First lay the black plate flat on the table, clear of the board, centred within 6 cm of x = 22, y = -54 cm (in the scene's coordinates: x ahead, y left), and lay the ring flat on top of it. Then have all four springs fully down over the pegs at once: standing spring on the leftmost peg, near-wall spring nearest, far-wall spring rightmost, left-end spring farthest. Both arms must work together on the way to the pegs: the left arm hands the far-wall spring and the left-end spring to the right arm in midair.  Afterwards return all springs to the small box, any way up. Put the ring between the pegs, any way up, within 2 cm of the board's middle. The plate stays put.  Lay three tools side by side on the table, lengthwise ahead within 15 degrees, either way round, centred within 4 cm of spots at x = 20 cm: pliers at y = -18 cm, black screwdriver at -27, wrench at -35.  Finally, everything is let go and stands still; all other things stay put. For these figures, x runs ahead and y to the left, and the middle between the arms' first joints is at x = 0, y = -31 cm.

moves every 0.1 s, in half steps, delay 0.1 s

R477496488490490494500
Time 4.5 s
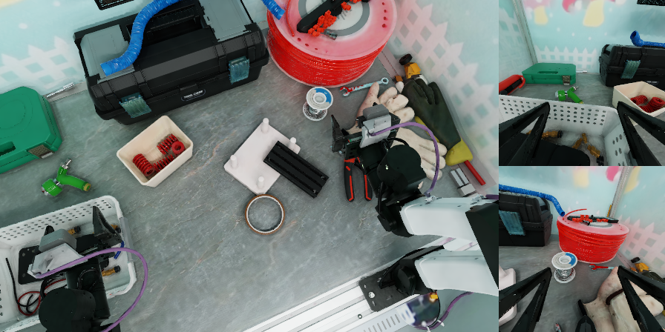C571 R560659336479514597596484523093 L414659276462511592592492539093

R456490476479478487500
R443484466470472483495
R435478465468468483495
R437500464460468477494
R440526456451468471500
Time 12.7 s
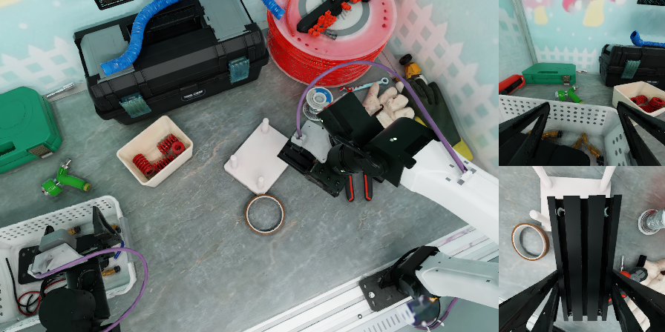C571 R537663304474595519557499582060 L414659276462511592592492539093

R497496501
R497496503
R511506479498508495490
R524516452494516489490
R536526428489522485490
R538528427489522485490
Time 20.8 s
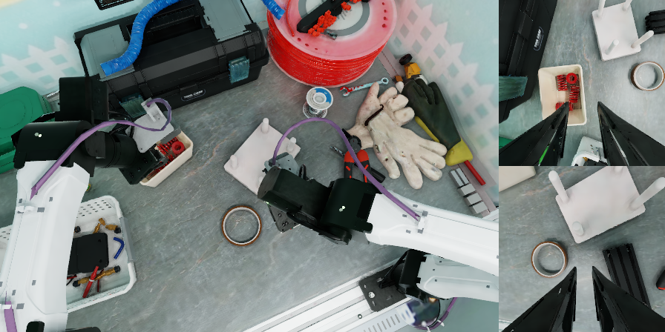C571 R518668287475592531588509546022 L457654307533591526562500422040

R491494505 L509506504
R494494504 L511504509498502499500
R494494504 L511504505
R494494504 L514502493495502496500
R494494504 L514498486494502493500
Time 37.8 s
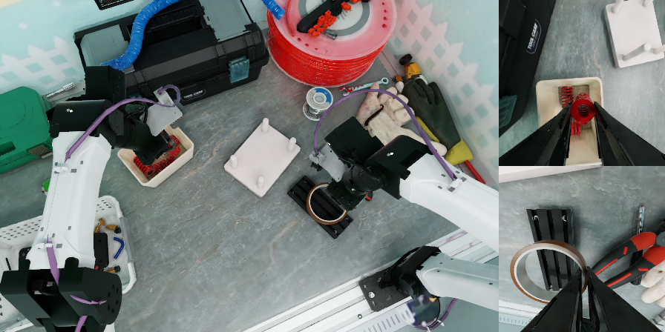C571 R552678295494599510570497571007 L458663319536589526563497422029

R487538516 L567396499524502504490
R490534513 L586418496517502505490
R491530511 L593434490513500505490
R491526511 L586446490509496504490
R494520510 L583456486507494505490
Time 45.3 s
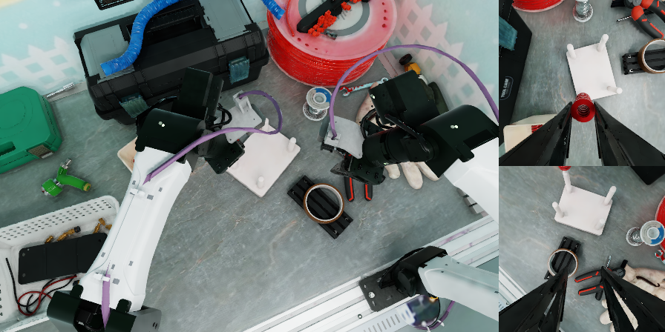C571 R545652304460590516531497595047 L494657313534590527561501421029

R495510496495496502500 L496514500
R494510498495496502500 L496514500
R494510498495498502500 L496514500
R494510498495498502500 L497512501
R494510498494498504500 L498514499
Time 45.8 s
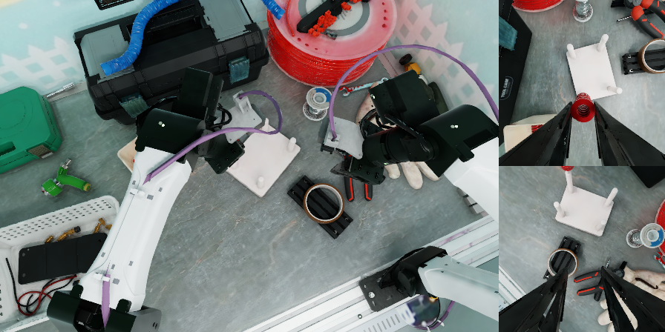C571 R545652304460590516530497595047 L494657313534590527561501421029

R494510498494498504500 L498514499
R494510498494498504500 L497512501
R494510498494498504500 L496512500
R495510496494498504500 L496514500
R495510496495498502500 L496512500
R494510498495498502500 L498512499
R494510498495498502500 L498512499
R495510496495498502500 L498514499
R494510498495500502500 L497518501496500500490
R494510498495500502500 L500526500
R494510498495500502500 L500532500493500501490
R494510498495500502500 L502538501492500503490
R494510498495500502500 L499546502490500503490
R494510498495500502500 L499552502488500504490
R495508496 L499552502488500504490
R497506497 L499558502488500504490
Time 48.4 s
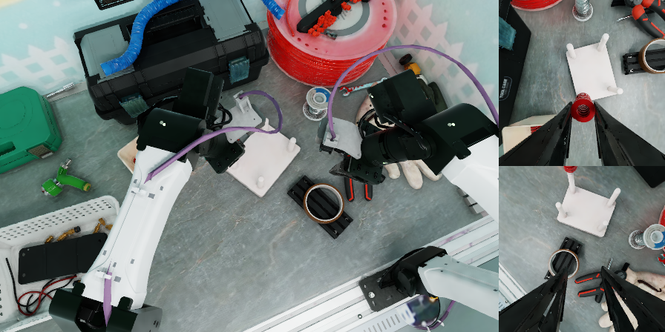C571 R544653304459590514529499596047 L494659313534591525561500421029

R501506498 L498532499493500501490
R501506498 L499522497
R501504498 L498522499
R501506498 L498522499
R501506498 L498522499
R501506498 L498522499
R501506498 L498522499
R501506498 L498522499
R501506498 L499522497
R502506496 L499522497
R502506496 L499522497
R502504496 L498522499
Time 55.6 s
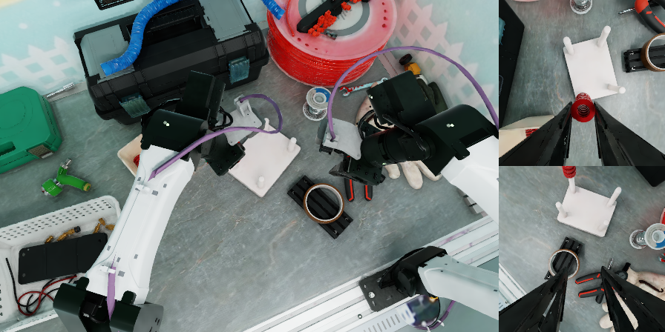C571 R544653303459590514530499595047 L494661312534591524561499421029

L499520502
L497496501502498501490
L495472502507498499490
L493470501507498499490
L490466503507498499490
L490474503505498498490
L492482503
L493488501503498499490
L495494502
L495496502
L497492501
L498486499
L498486499
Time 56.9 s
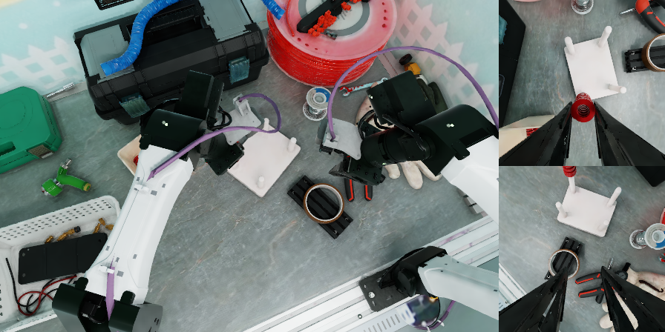C571 R544653303459590514530499595047 L494660313534591525561499421029

L498486499
L498486499
L496486498
L496486498
L498486499
L498486499
L498488499
L498488499
L496488498
L498488499
L498488499
L498488499
L498488499
L498488499
L498488499
L498490499
L498496499
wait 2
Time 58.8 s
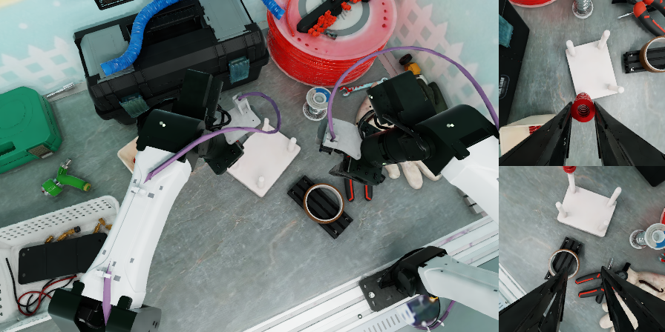C571 R544653303459590514530499595047 L493659313534591526561499421029

hold
hold
L498504499
L497504501
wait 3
L500514500497500501490
L500522500495500502490
L502522501
L502530501493500501490
L500536500493500501490
L500536500492500503490
L502542501490500503490
L500548500490500503490
L502550501490500503490
L500544500490500503490
L502540501492500503490
L500538500492500503490
L500540500492500503490
L502540501492500503490
L500540500492500503490
L500540500492500503490
L500540500492500503490
L502540501492500503490
L502540501492500503490
L500538500492500503490
L500538500492500503490
L502538501492500503490
L502538501492500503490
L500538500492500503490
L500530500493500501490
L500522500495500502490
L500530500493500501490
L500536500492500503490
L500538500492500503490
L500542500490500503490
L500548500490500503490
L500552500488500504490
L500546500490500503490
L500538500492500503490
L500532500493500501490
L500530500493500501490
L500530500493500501490
L500530500493500501490
L500530500493500501490
L500530500493500501490
L500530500493500501490
L500524500
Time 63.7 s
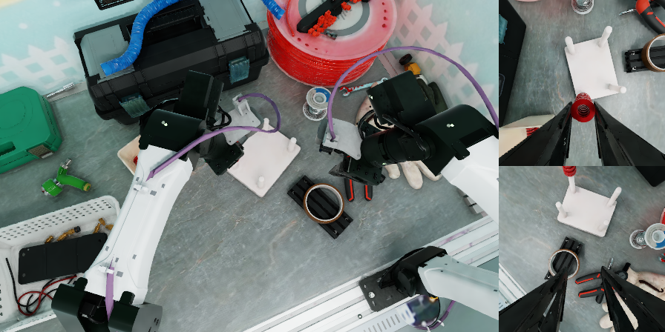C571 R544653303459590514530499595047 L493662313533591523561498421029

L500512500
hold
L500492500
L500492500
L500490500
L500490500
L500490500
L500490500
L500490500
L500490500
L500492500
L501504498511500494490
L499516497519500486490
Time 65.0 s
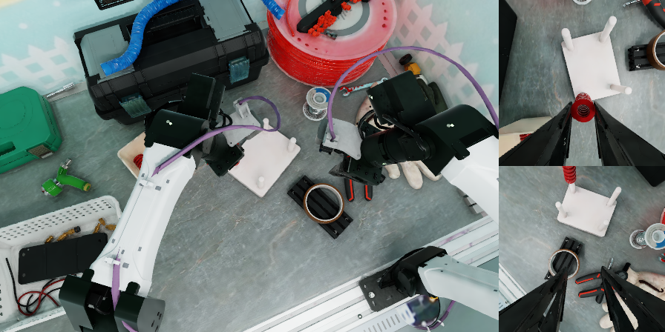C571 R544653303459590514530499595047 L493665313533592521561496421029

L500544496515500489490
L501540507517500490490
L507522520517500494490
L508516518515500495490
L505516513512500498490
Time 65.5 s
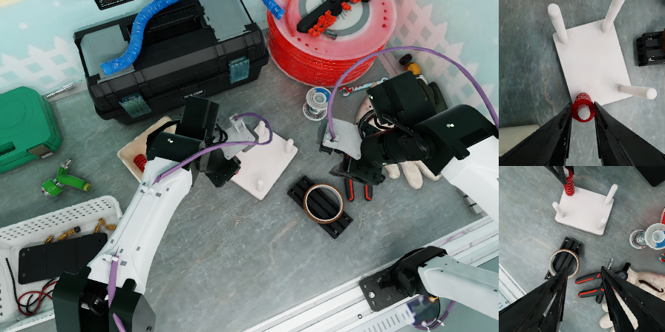C571 R544653303459590514530499595047 L493675311537590524561496421029

L504508506508500501490
L500500500507500503490
L499500497505500504517
L499502497505500504517
L499502497505500504516
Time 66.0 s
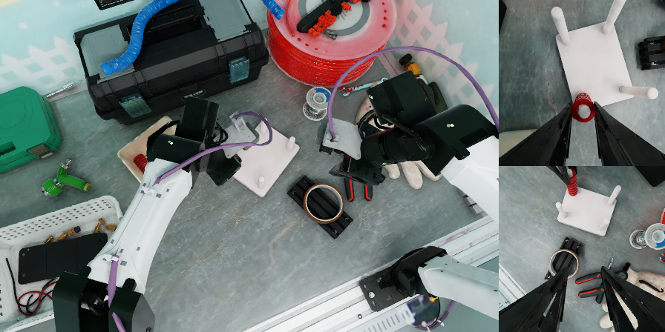C571 R544653303459590514530499595047 L493675312538589526561497421044

hold
hold
hold
hold
L499496497
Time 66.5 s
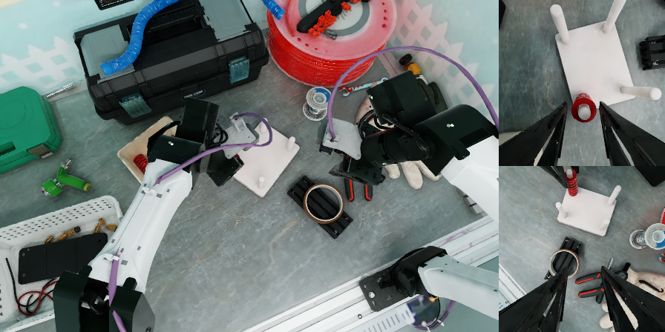C571 R544653303459590514530499595047 L493677312538589526561497421045

L500488500
L501450503506500500500
L501418503506500500500
L491392501504502502500
L481372503503502503500
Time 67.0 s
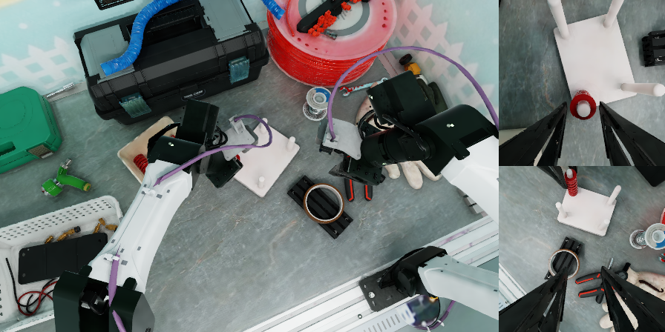C571 R544653303459590514530499595047 L492674312536590526562498421045

L452396500501504507500
L421438492497508512500
L402478486492510514500
L393492487492510519500
L399490493497514518500
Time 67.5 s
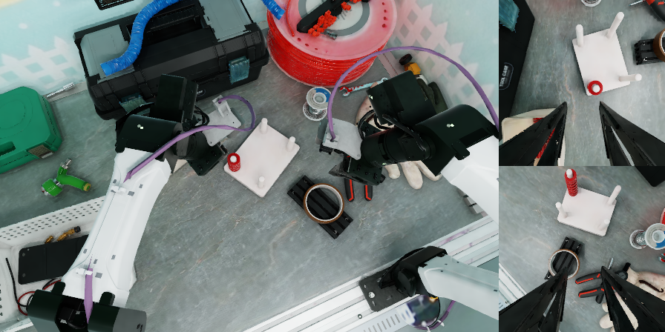C571 R544653303459590514530499595047 L480662313533591526562500421045

L408494497499516519500
L406498496497518518495
L404504497495516517495
L406512498493516517500
L405528496491516518500
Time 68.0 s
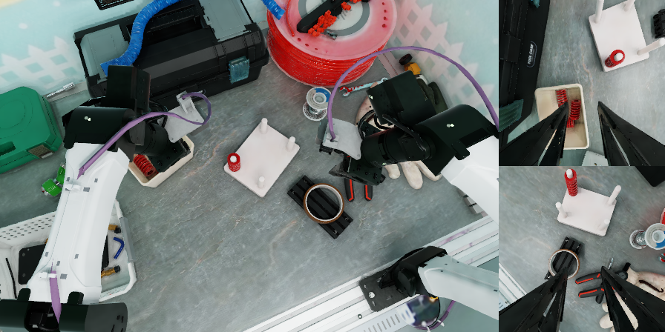C571 R544653303459590514530499595047 L462657314527592527557508418041

L405536494489518517500
L412538492489518517500
L433552494484516513500
L455566493481512510500
L478562491481510505500
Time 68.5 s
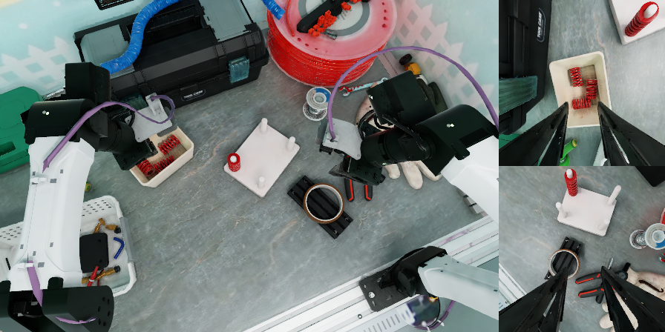C571 R544653303459590514530499595047 L447661315521595523552509415041

L496564494483510504500
L503552499488508504500
L506546507492508503500
L509544510493508501500
L507538509495508502500
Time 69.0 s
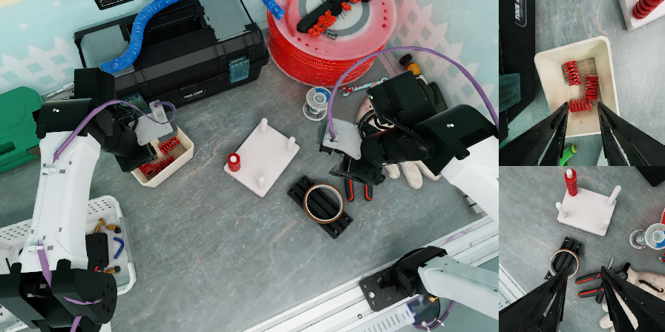C571 R544653303459590514530499595047 L447669315520596517551504414041

L506536507495506502500
L506532502495506502500
L506534502493506501500
L507532494490506498500
L508530486488504497500
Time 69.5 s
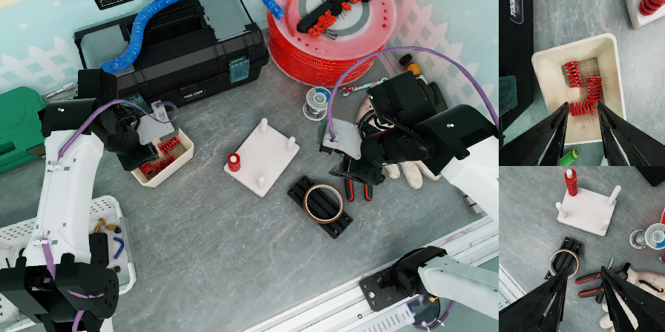C571 R544653303459590514530499595047 L447671316520597516551504414041

L509522484488504497500
L508518486491504496500
L508518486491504496500
L508518486491504496500
L510518487491504496500
L510518487491504496500
L510516487491504496500
L509516489491504496500
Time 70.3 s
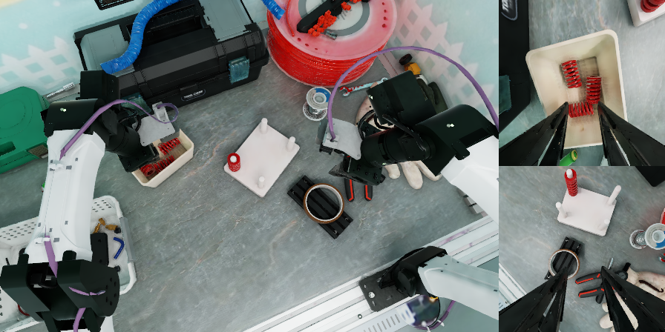C571 R544653303459590514530499595047 L447672315520597515551503414041

L509516489493504497500
L508516490493504497500
L507516492493504497500
L507516492493504497500
L507516492493504497500
L507516492494504498500
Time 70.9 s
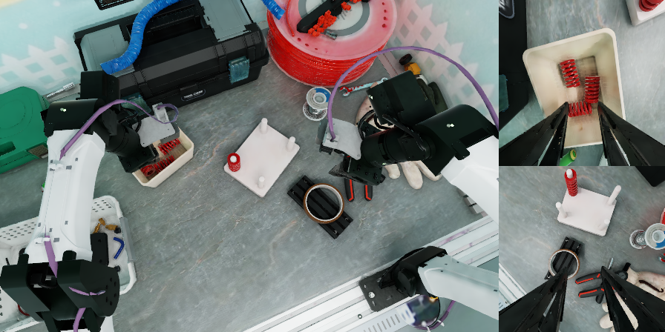C571 R544653303459590514530499595047 L447672315520597514551502414041

L507516494494504498500
L507514494494504498500
L507514494494504498500
L507514494494502498500
L507514494494502498500
L506514496494502498500
L506514496494502498500
L506512496
L508512497
L507508499
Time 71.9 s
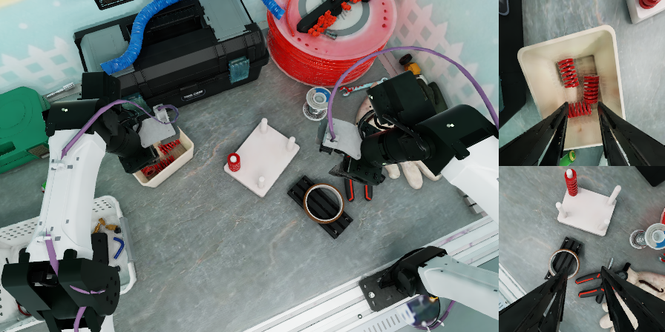C571 R544653303459590514530499595047 L447673314520597513550501414041

L507508499
L507508499
L507508499
L507508499
L507508499
L507508499
L507508499
L507508499
L507508499
L510532491492506499500
L513552484487510499500
L515558480485510500500
L515570478481510499500
L513568484483508500500
L510562487485506500500
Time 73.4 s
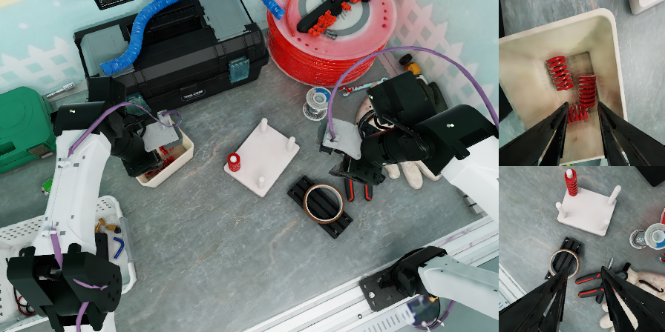C571 R544653303459590514530499595047 L448679312521598507548496412041

L509546489487504499500
L508536490489504500500
L508532490492504499500
L507530492492504499500
L507530492494504500500
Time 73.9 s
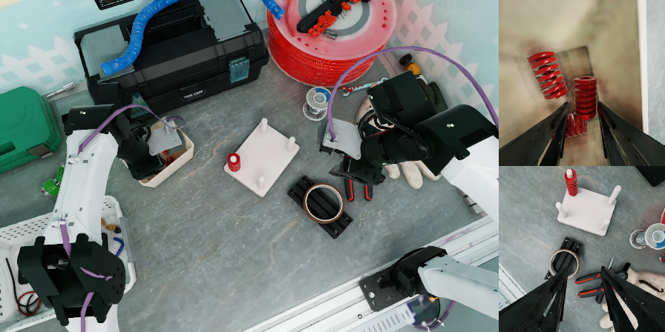C571 R544653303459590514530499595047 L448684312521598503548492412040

L506520496494502500500
L505510498498502499500
L505510498
L505508498
L504508495
L504508495
L504508495
L505508493
L504508495
L504508495
L505508493
L504508495
L504508495
L505508493
L504508495
L502512496
L501514498496500500500
L500520496
L500524494
L502520496
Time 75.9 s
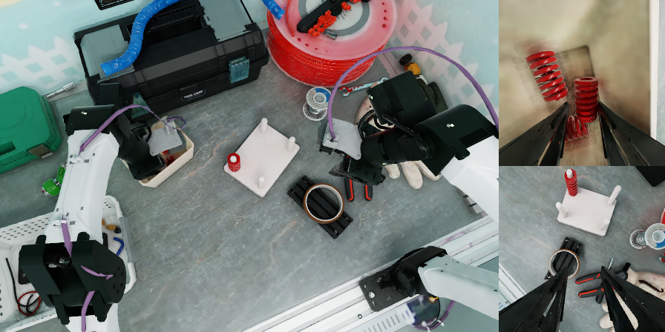C571 R544653303459590514530499595047 L448685312521598503548492412040

L502516494
L500512496
L500512496
L502512496
L502512496
L501512498
L501512498
L501512498
L501512498
L501512498
L501512498
L501510498
L502508496
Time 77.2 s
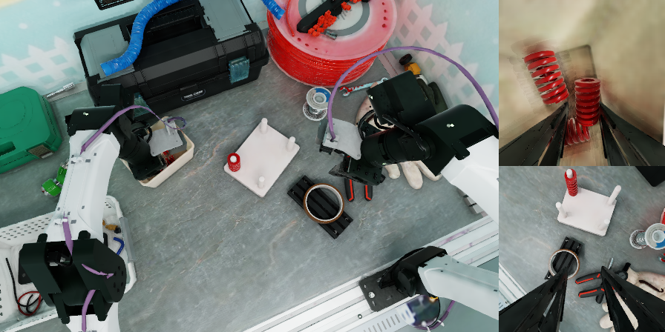C571 R544653303459590514530499595047 L448687312521598503548492412040

L502502496
L501502498
hold
hold
hold
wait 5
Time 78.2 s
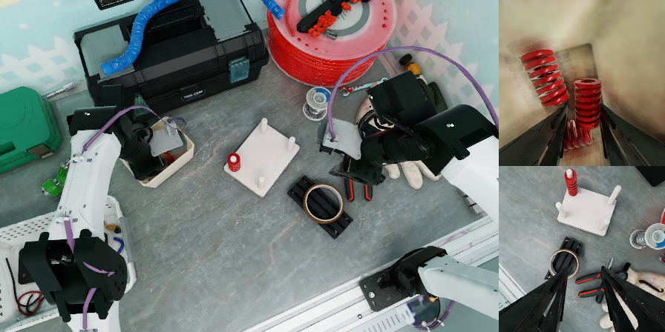C571 R544653303459590514530499595047 L448687312521598502548492413040

hold
R471490503498494510500 L499498497500500500460
R441480506499488519500 L499498497500500500460
R414470510499482530500 L500498500500500500471
R422470516502486527500 L500498500500500500471
R414460521503484534500 L500498500500500500470
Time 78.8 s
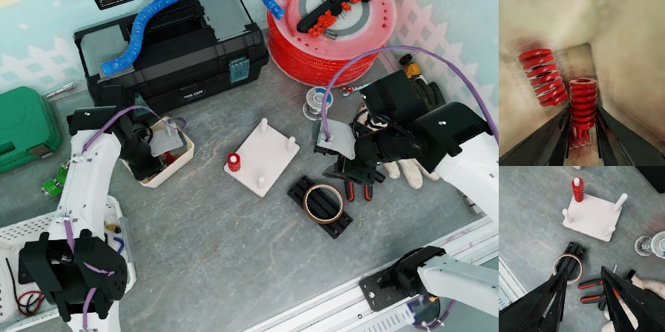C571 R538653303453588508524504597047 L448687312521598502548491413030

R409454521503484540500
R409454521503484540500
R401452520502480544500
R395448520501478546500
R404448519502480542500
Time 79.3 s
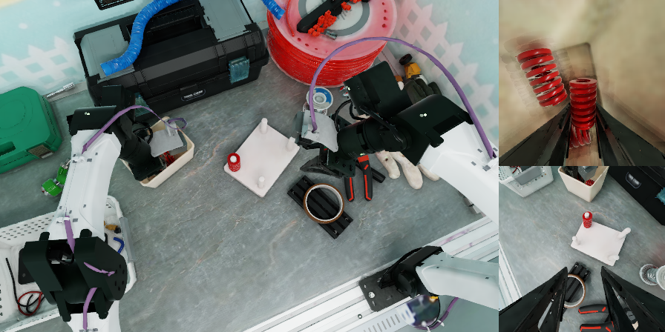C571 R525649305437578502514509599047 L448687312521598501548491413030

R400446518502480544500 L500484500
R398444517503480546500 L499470502503500499490
R407446516502482542500 L499466502
R403446515502480542500 L500442504509500499490
R401444514503478545500 L501424503513500499490
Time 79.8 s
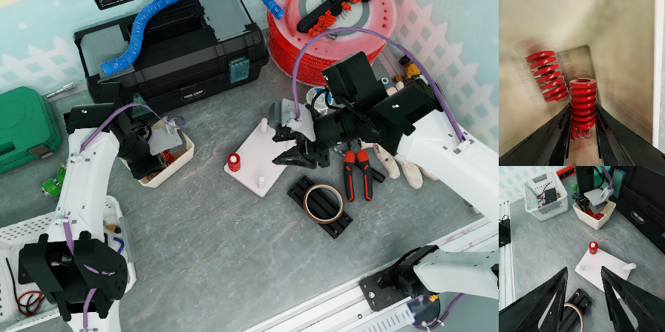C571 R511644307423564494503512599047 L448684312521598502548491413030

R408444514504480543500 L501416503515500500490
R406444513504478543500 L503390510526500500490
R406442513502478544500 L506362517538500498490
R409440512504478543500 L506352522542500498490
R403442510503476545500 L513358516541502489490
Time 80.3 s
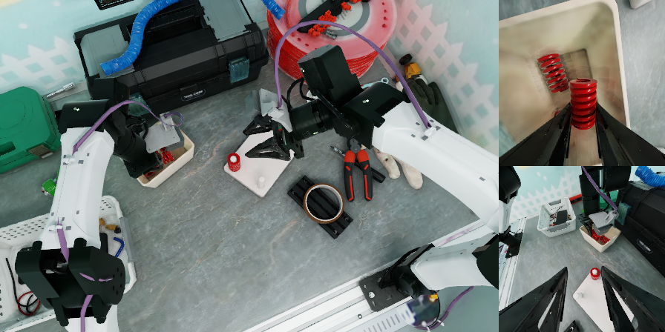C571 R497640309413548485490513599047 L448674312521598508548497412030

R400440507503476546500 L520378508539504479490
R413444506504478543500 L523416503529506477490
R422478505506488528500 L528436501524510469490
R431506504507498516500 L527440507524512462490
R439516506507504509500 L522444505524512462490
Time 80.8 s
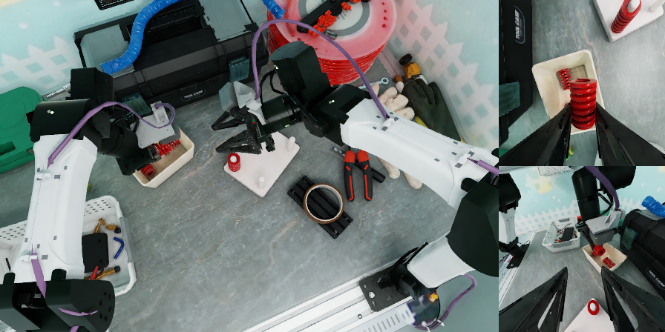C571 R483638309408533477479511597047 L452663312531593517545501411030

R455504503506502507500 L526440500524512458490
R477488504505500509500 L534434497526514452490
R489484506504500506500 L543426496529516445490
R491486505504500506500 L550424494530518441490
R491486505504500506500 L550422494531518439490
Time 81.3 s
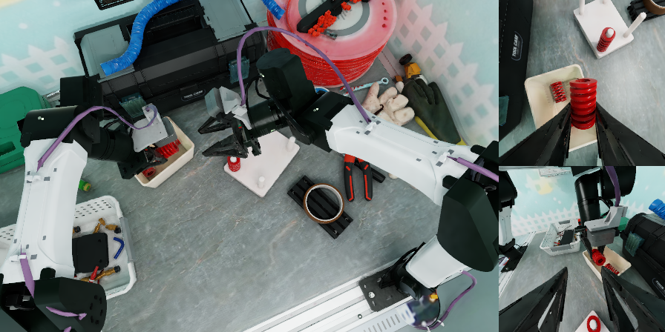C571 R479639308408532476478510597047 L457662310554583517540493409030

R491486505504500506500 L550422494533518440490
R491486505504500506500 L548420494532518437490
R491486505504500506500 L549418492532518437490
R491486505504500506500 L547426491531516435490
R491488505504500506500 L545442490527516433490
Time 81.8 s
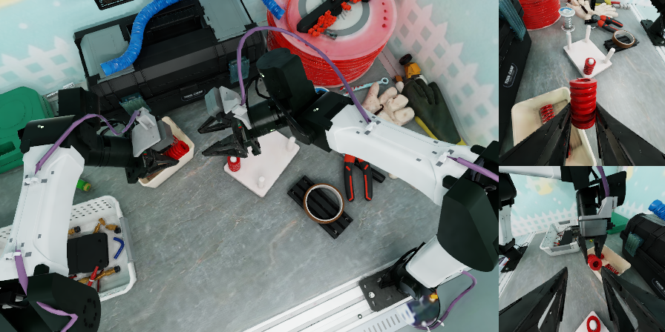C571 R479638308408531477479509597047 L465659308577562517530488405030

R492490503 L546450482519514438490
R495494502 L544448483514512445490
R496496500 L540458482509510452490
L536468480504510458490
L529478482501508466490
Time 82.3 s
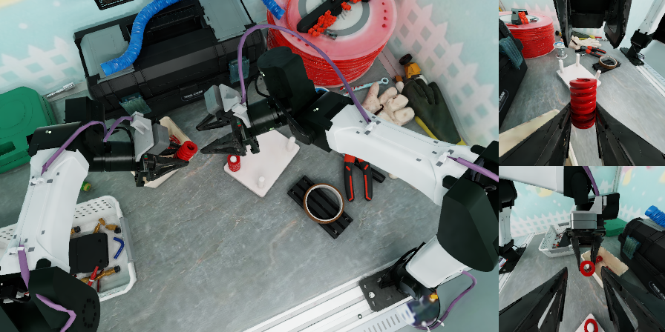C571 R478637309407530477479508597047 L470654306590541515522487403030

L518480488504504476490
L510478496506502485490
L504472502511500489490
L498470504513500495490
L494466509517498496490
L495466507515498495490
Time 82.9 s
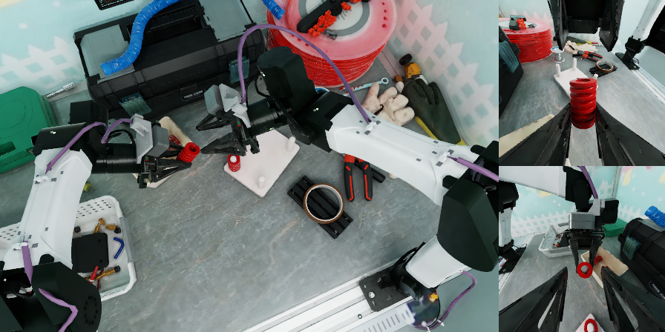C571 R478637309407530477479508597047 L471655306592538513520486403030

L498466506515500495490
L500468504512500496490
L501468503512500496490
L499466502512500496490
L498468504512500496490
L497466503512500496490
L498466504512500496490
L499468502512500496490
L500470500510500496490
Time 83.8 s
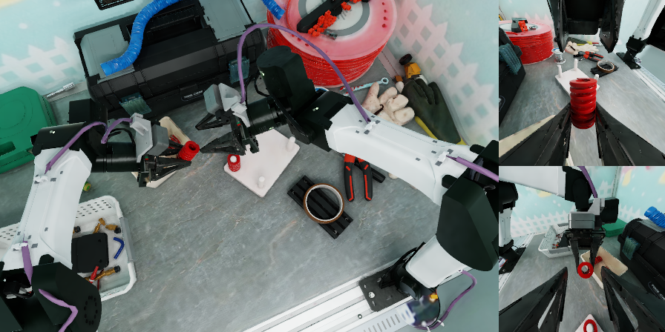C571 R478637309407530477479508597047 L471654306591538514520488403030

L500470500510500496490
L497470501510500496490
L499470502510500496490
L500470500510500496490
L500470500510500496490
L500470500510500496490
L497470501510500496490
L500470500510500496490
L500470500510500496490
R486524498498502499500 L500484500505500498490
R476542496494502498500 L497496501502500501490
R475546498494504498500 L498498499
R474554494493504497500 L497496501
R478550495494506498500 L499494502
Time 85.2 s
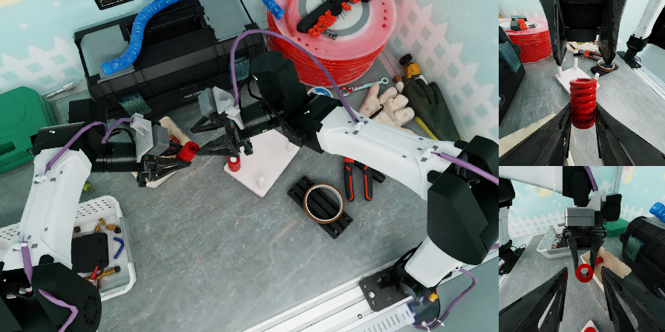C571 R474641309407528476478509597047 L471655306591540514520488403030

R483550495494508498500 L499494502
R491548496493508495500 L499492502
R493542495494506493500 L499492502
R494534498496506494500 L499492502
R493534497498506495500 L499492502
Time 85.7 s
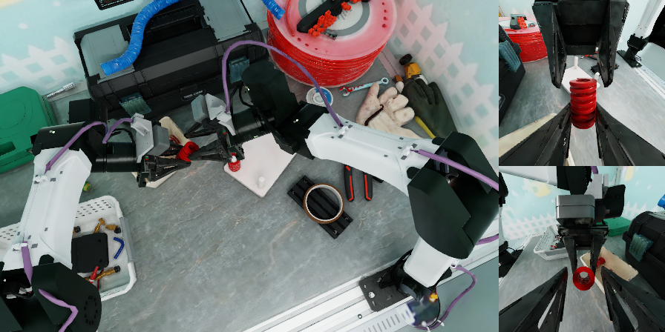C571 R471644308407527476478511597047 L471655306591540514520488403030

R491536496498506495500 L499492502
R495526496500504496500 L499492502
R502518496 L502492501
R505508498499502497500 L502492501
R505508498 L502492501
